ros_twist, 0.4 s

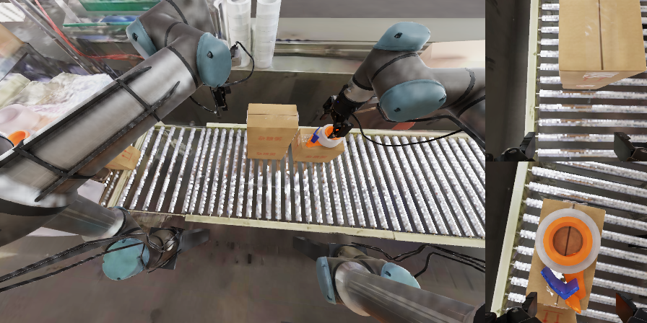R 520 -271 259, 1 0 -100, -98 -18 -1, 88. L 584 138 325, 0 -16 -99, -100 0 0, 88. Camera 148 27 740, 39 6 -92, 8 -100 -4

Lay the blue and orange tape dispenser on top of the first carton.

finished: true
